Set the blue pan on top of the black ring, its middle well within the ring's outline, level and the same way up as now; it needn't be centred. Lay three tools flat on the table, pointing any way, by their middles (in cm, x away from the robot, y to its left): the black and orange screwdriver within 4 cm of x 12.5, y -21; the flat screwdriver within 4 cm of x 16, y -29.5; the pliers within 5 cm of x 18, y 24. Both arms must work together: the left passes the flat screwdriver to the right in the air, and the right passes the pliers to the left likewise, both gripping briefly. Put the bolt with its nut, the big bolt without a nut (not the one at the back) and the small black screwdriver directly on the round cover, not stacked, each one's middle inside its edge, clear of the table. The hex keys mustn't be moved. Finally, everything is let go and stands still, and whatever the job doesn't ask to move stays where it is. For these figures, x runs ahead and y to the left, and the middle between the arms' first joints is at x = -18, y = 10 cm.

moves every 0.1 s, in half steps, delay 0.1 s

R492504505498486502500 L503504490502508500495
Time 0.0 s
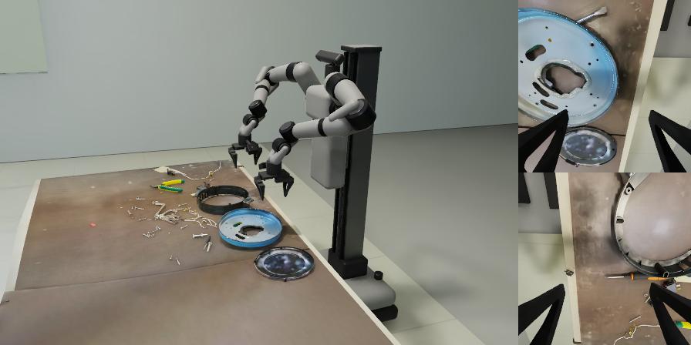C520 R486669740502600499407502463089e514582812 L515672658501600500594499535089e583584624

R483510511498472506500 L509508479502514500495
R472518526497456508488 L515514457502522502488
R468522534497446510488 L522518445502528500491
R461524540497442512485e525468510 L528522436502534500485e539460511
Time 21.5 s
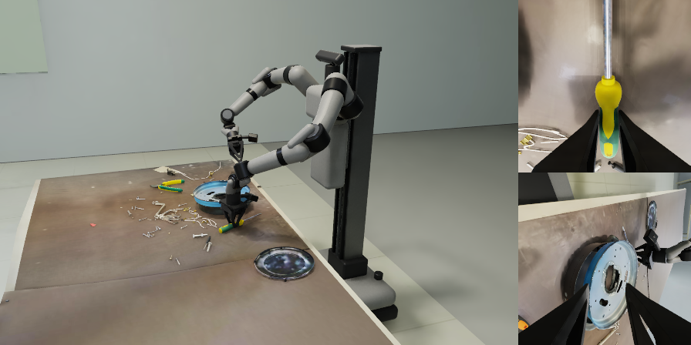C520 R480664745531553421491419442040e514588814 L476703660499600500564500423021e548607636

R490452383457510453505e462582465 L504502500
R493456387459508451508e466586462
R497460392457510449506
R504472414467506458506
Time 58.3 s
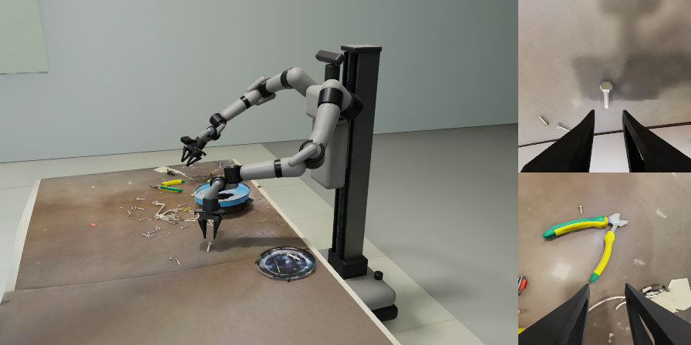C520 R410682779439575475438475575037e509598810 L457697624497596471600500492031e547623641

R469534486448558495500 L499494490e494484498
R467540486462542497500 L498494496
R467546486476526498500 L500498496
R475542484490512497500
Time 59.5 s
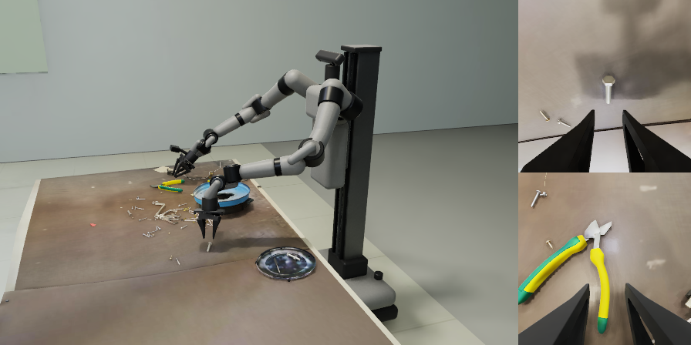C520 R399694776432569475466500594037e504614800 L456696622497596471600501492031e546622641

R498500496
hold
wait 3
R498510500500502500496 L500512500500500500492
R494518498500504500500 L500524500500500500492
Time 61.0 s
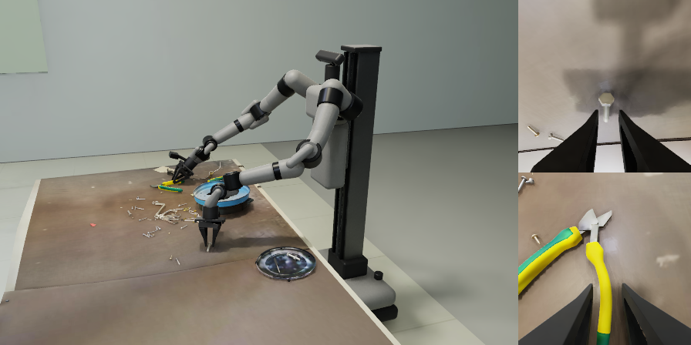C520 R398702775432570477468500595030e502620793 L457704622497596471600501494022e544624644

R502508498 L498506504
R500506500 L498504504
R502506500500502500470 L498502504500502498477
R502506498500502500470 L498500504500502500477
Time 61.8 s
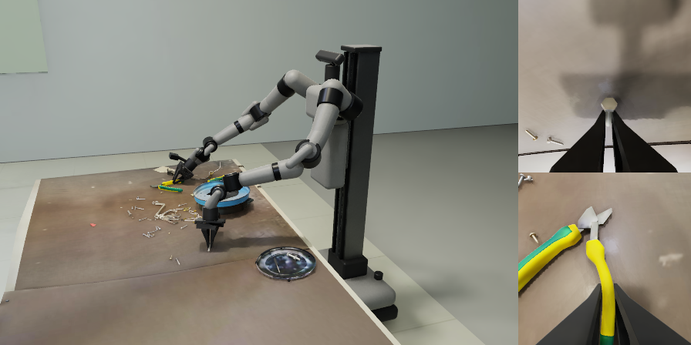C520 R398703775432569477468500595013e502621793 L457705622498596471600501494007e544624644

R504504500 L498500504
R502504500
R502504500
R502504500
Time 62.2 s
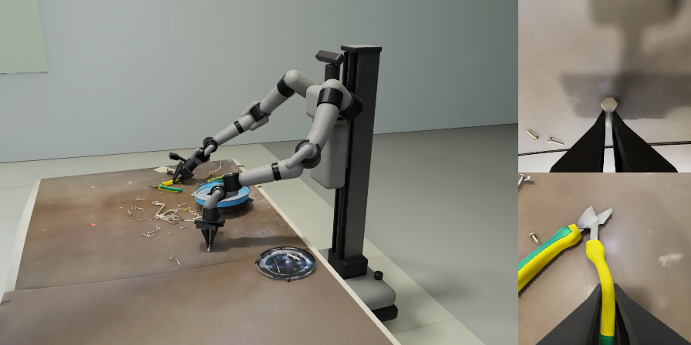C520 R398703775431569477468500595013e502621793 L457705622497596471600501494007e544624644

R502504498
R502502498
hold
R502504500
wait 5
R500496500 L498486498
R498488500 L494472498
R494480502 L490444495
R490472499 L489426487498496500493
R488470503 L512420473498490500493
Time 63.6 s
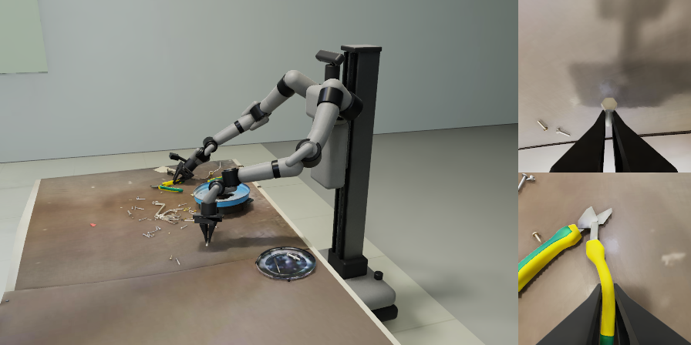C520 R398703774432570476467501595013e502620793 L455696622497596471600501493007e546622641

R486466505 L541428463500484500493
R482458505 L594462438498480498493
R478454505 L629492424498478496493
R480460503 L652516422501478492493e608454437
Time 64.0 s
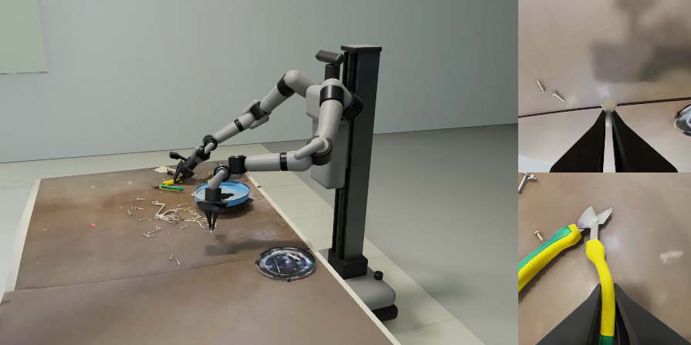C520 R398701775434571476467501595013e502619794 L466685614497596471600504504007e557616632

R482470501 L652516422500478494493e604442447
R486476501 L640500421498478500493
R488478501 L636494419496478500493
R488478501 L641500423498480498493
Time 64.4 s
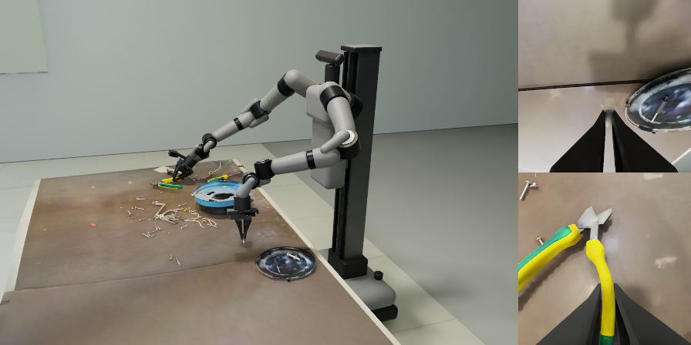C520 R398700775433570476468501595013e502618795 L494687601504596471598502518007e577606623

R486478501 L643502425498480498493
R488482501 L639506427498478498493
R492488501 L635512429498476498493
R498496504 L597540452500480496493
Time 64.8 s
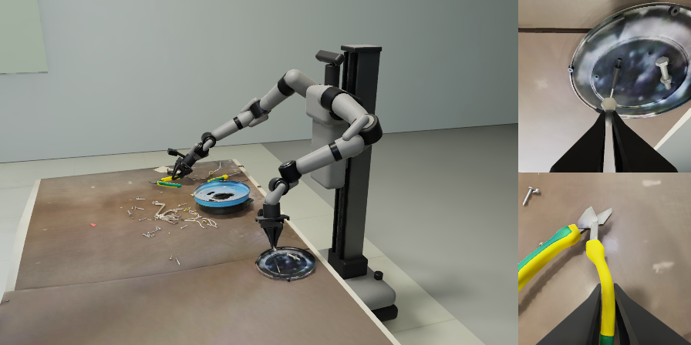C520 R397698775432570476467501594013e502617795 L519689588507596472595502531007e589596621

R498498504 L560560472500484496493
L522558493502492500493
L510542501
L500524496
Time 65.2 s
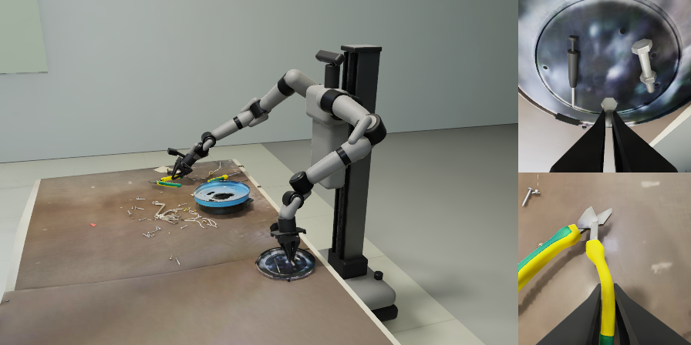C520 R397698775432570476467500594013e502617795 L527699585511596474593500537007e591597621

L501522492
L502516494
L502506494
L501500492
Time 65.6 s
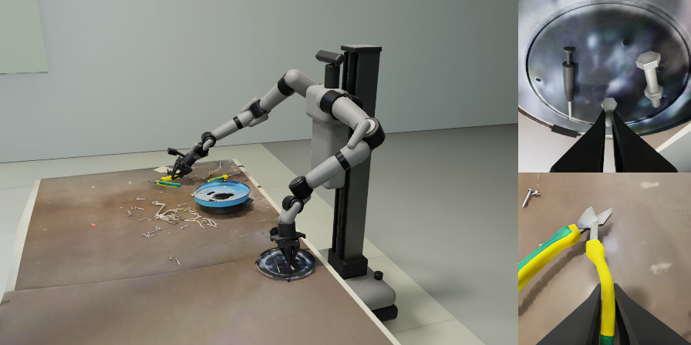C520 R396697775432570476467500595013e502617795 L527702585511596474593500537007e590599621

L503498492
L503498492
L503498492
L502500494
L502500496
hold
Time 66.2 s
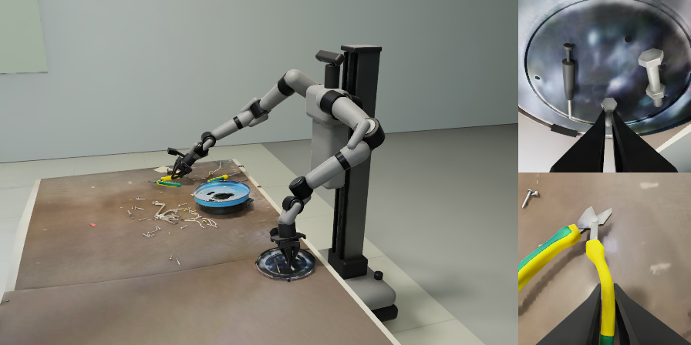C520 R396697775432570476468500595013e502617796 L527702585511596473593500537007e590599621

hold
R508480499500492500490 L500500500500500500518
R516460497500484500490 L500500500500500500518
R532428498500472500490 L500474500500500500515
R542408497502462498490 L500448500
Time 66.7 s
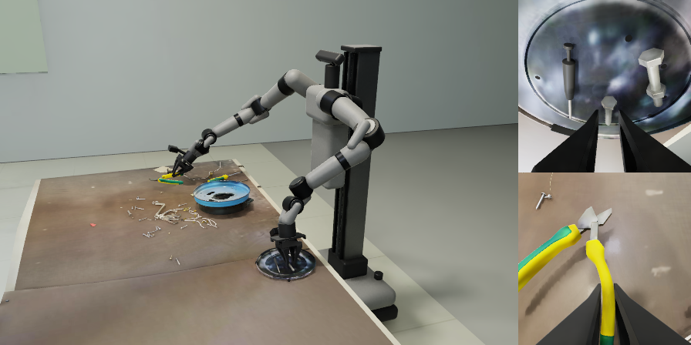C520 R399690773435569469458501591013e504611801 L527701584510596473593501537023e591596621

R559398482502450500490 L493408516514506501500
R572396465502444500490 L488390533528512502500
R588426436502440500490 L477398569536518504505
R596452416502438500490 L464416596536518504505
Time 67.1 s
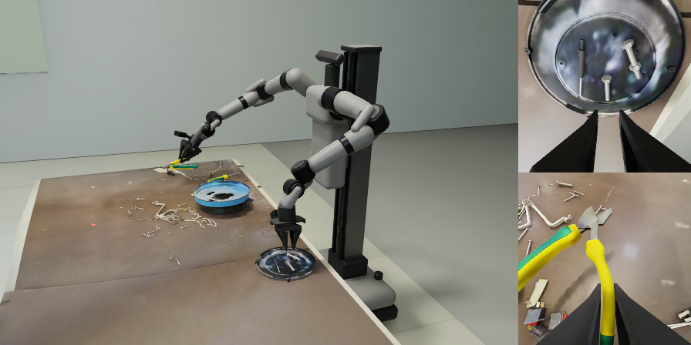C520 R412671765451570448427500569013e510596811 L524682590506599486595498531025e593586622

R601484402500442500490 L456440625540520505505
R601502392500446498490 L455450633540520503500
R600508388500448498490 L455452631538520503500
R598504388498446500490 L451452633538520505500
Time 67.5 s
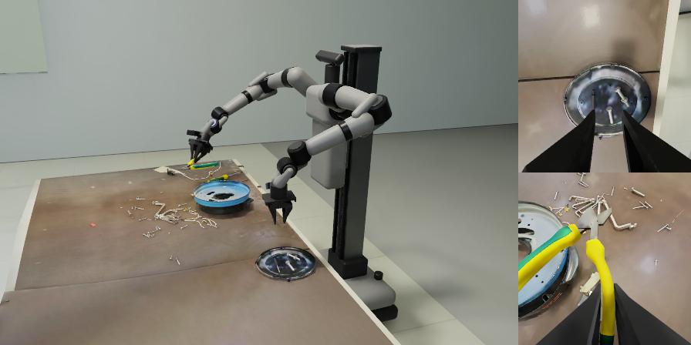C520 R431669746474571434407500537013e512591813 L516672614504599512598494518029e594580622

R598502384498446500490 L451452637538520505505
R600502378498446498490 L451448635538520505505
R602504377498446498490 L453448635538522505505
R604506381498446498490 L453450635540522505500
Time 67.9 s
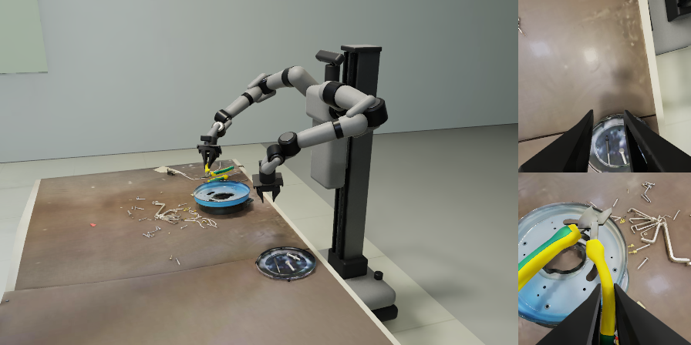C520 R448669724498570429400499501013e509593810 L506663639503593536600495504034e590584622

R606506381498446498490 L455450637540522505500
R606504381498444498490e469546458 L455448639540522505500
R595502392498450496490e471546454 L461462640540522505505
R585502403498458496490 L467478638540522505505
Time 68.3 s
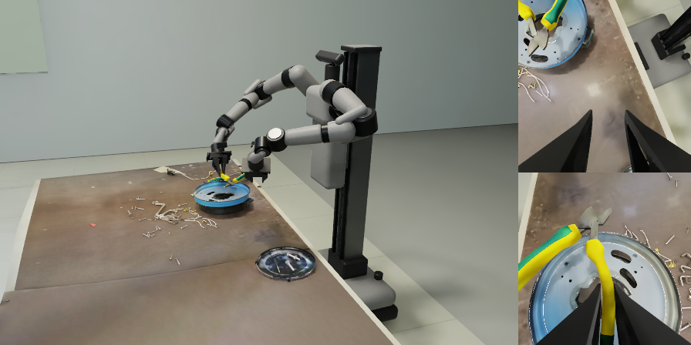C520 R467669702524570432406499465013e504599803 L497654665506581558600500490037e583592621

R567508430500468496490 L487508611530516502500
R553508449500476498490 L499528582518510501500
R530508476500488498490 L507530549506504498500
R517506491 L504520532
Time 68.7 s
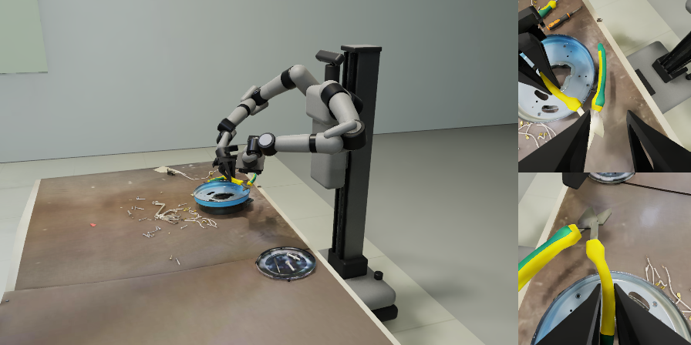C520 R475669691535569437413498451013e501603797 L495657681510572569598502483040e577601622

R510508501 L502514524
R510508501 L504516524
R510508501 L507512518
R510508501 L505502512
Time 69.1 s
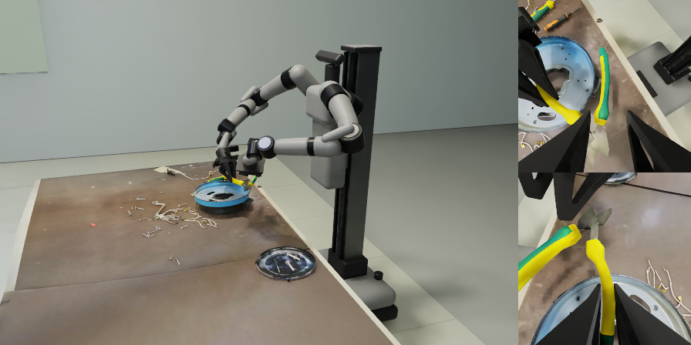C520 R475669692535569437413499451013e501604797 L495660684510572569598502483040e576604623

R510506499 L502498506
R508504499 L502498506
R504502500 L502498506
L502498506
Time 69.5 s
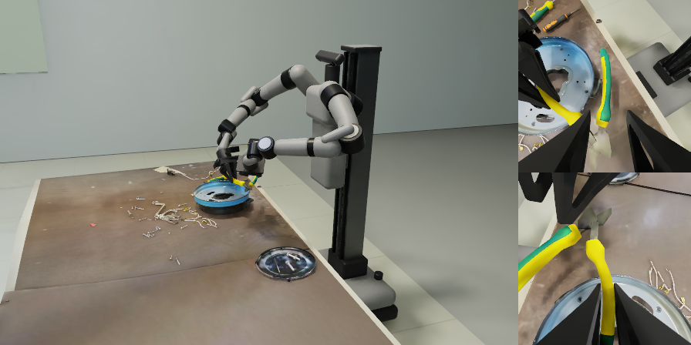C520 R476669691535569437413499450013e501604796 L495660684510572569598503483040e576604623

L502498504
hold
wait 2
L503514516
L506526530
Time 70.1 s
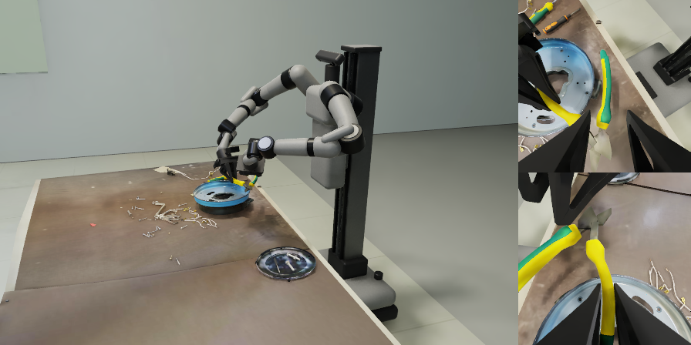C520 R476669691536569437413499450013e501604796 L495660685510573568598503482040e575605623

L509538549502502500492
L507542553500500500492
L503534540500500500495
L504522528
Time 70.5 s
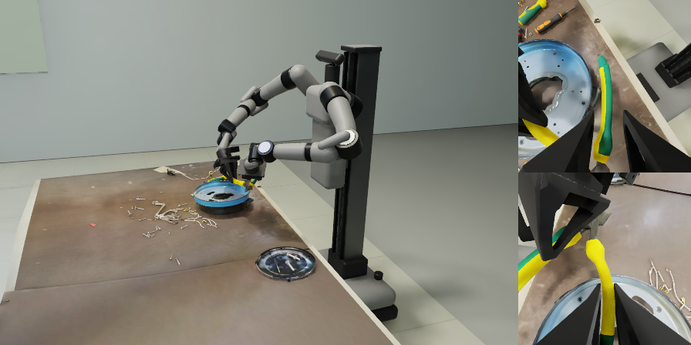C520 R476669691536569437413499450013e501604796 L497668695512572568598502481032e574610624

L501516516
L501516514
L501510510502500500468
L500504502502500500468
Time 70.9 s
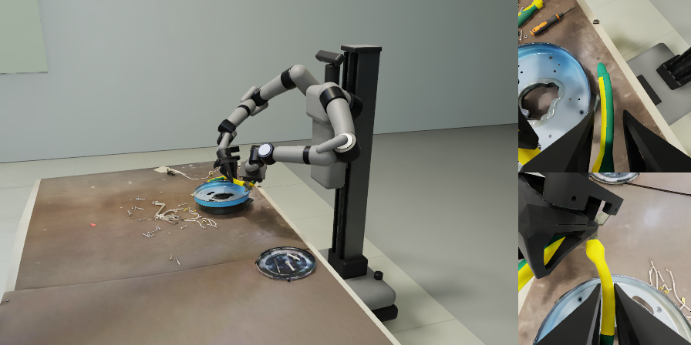C520 R476669691536569437413499450013e501604796 L497670697511572568598503481018e573612625

L498502498500498500482
L500504498500498500487
L500502496500498500487
L498502496500500500487
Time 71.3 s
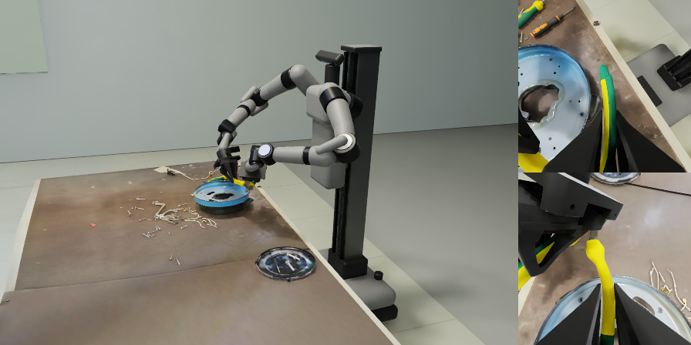C520 R477670691536569437413500450013e501604796 L497670698511572568598503481013e573613625

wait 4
R500500500500500500521
R500500500500500500521
R500500500500500500519
L502496504
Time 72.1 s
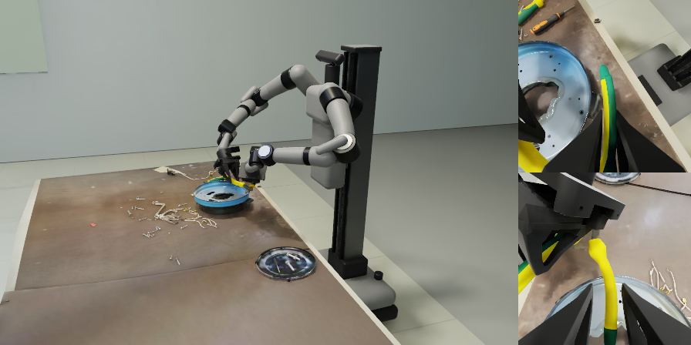C520 R477670691536569437413500450032e501604796 L497671697511572568598502482013e573613625

L502496504
L500496504
L500496504
R491486513 L500496502
R484470527 L500498502
R471448548 L507502482
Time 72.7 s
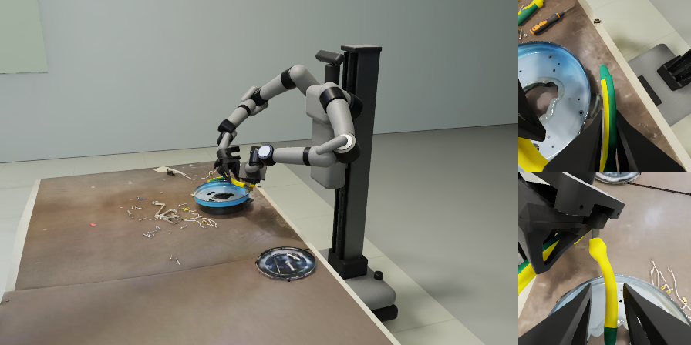C520 R476669694537569438413501450033e501602798 L497671697511572568598502482013e573612625

R460430555 L512506465
R465438550 L520512433498498496490
R475454540 L528518416498498494490
R493476520 L531540394499498492490
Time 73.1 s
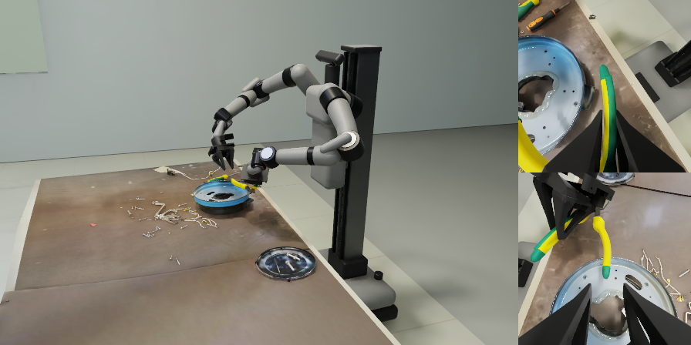C520 R470658703536569438413500450033e503595803 L501672688511573568598502481013e577610624

R498488506 L535558388499498490490
R502494498 L532586414499498492490
R502494498 L522600443
R502494498 L511596479
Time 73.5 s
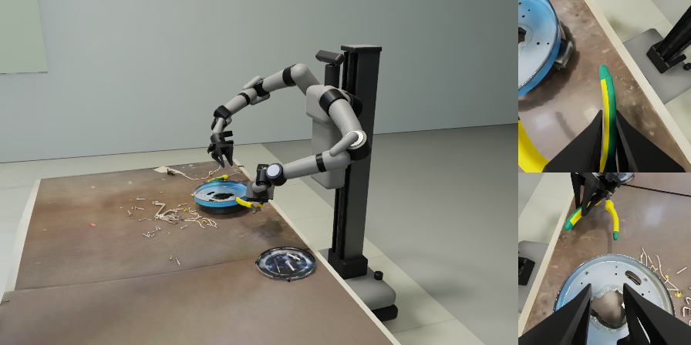C520 R469657704536570438413500451033e504594804 L506687669514573567598498482013e580612624

R502494498 L504580498
R500496500 L498552504
L496536502
L498528498
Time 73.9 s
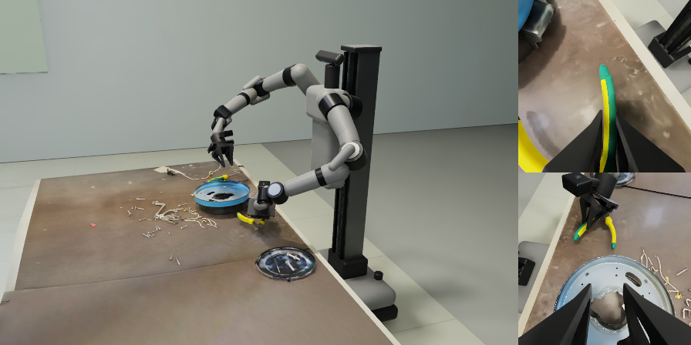C520 R470657704536569438413500450033e504594804 L507699669514573567598498481013e579620626

L500526498
L498516498
L498506498
L496502496
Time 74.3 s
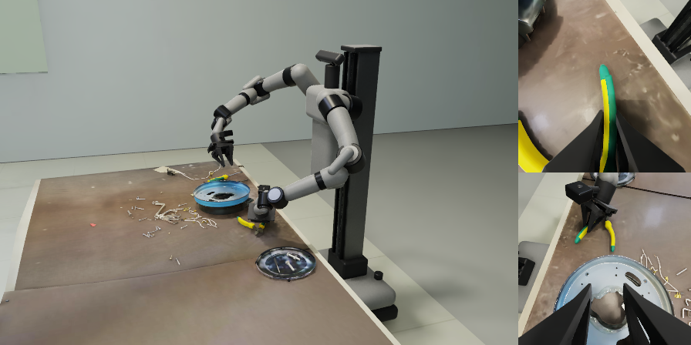C520 R469656704536569438413500450033e504594804 L507702669514572567598498482013e578623627

L498502496
L498502496
L498502496
hold
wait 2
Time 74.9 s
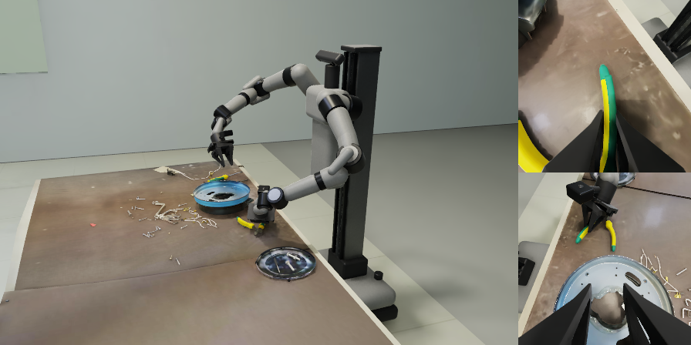C520 R469656704536569438413500450033e504594804 L506702669514572567598498482013e578623627

hold
L500500500500498500520
L500500500500498500520
L502500498500500498518
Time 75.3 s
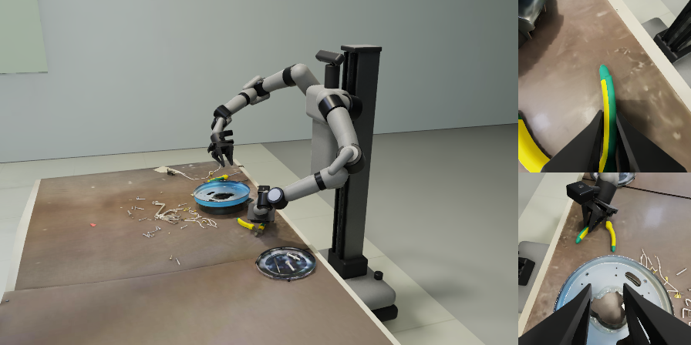C520 R469656704536569438413500450033e504594804 L506702669514572567598498482030e578623627

hold
hold
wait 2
L502482500
L502464500
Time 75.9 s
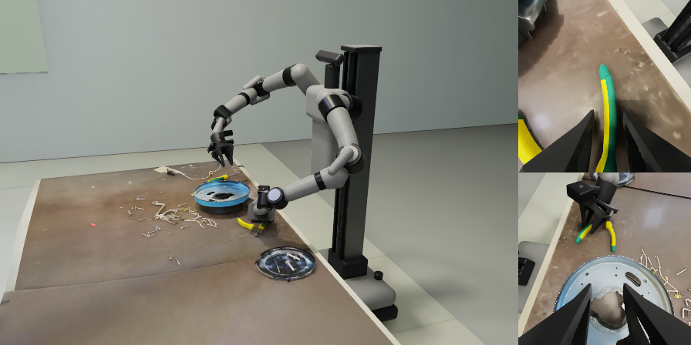C520 R469656704536569438413500450033e504594804 L506701669514572568598498482032e579621627

L498430500
L500412500
L500404498
L502408496
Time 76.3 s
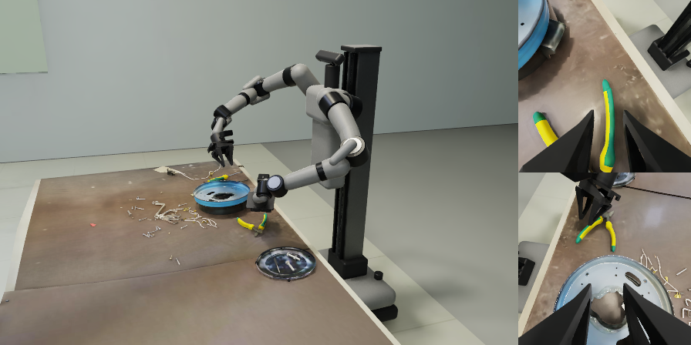C520 R469656704536569438413500450033e504594804 L505685669513572568598499482032e580613624

L506430498
L506448498
L506474500
L504490502
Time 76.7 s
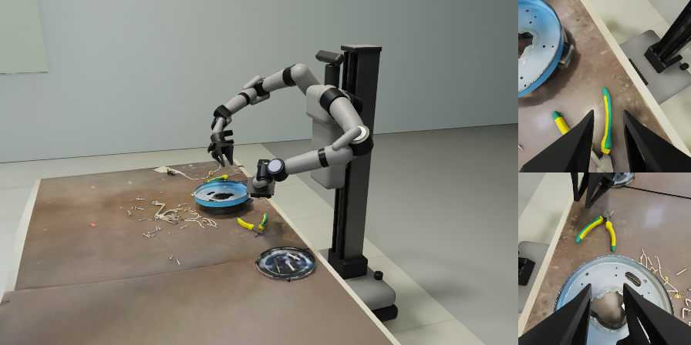C520 R469656704536569438413500450033e504594804 L506674668513573567598499482032e582605622

L504500504
L504500504
L504500504
L504500504
L504500504
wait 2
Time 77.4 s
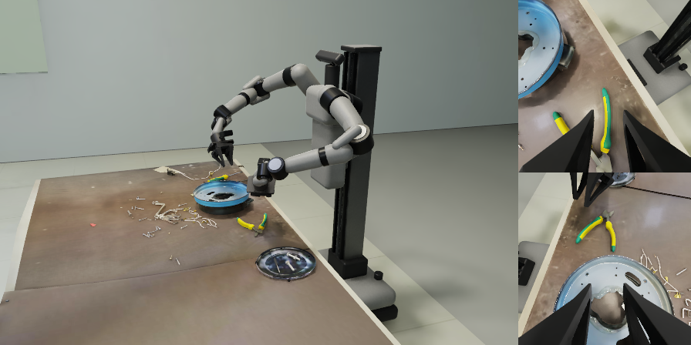C520 R469656704536569438413500450033e504594804 L506674669514573567598498481032e582604622

hold
hold
hold
hold
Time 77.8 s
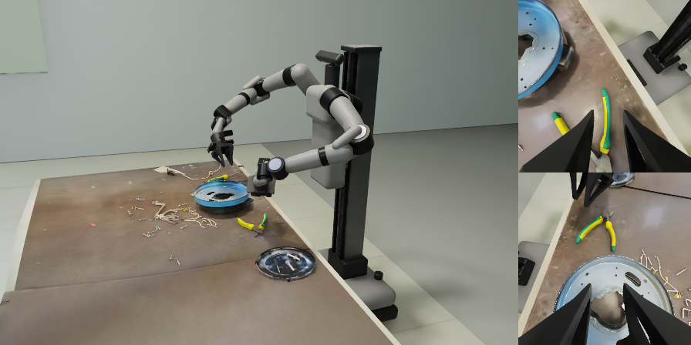C520 R469656704536569438413500450033e504594804 L506674669514573567598498482032e582604622

hold
hold
hold
hold
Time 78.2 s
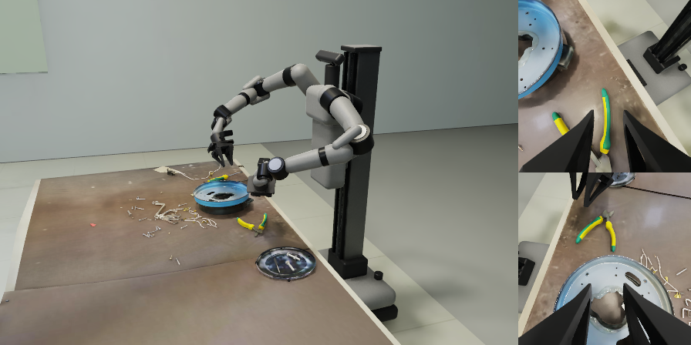C520 R469656704536569438413500450033e504594804 L506674669514573567598498481032e582604622

hold
hold
hold
hold
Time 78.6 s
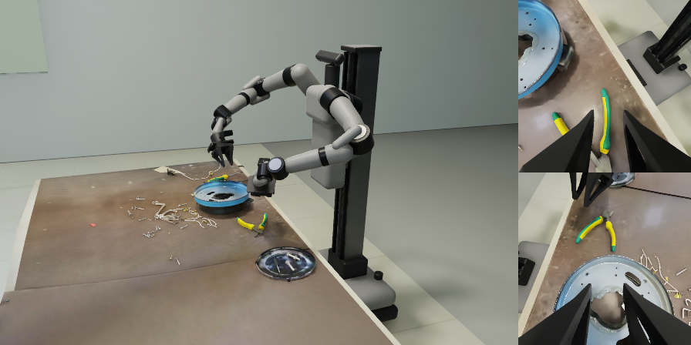C520 R469656704536569438413500450033e504594804 L506674669514573567598498481032e582604622

done
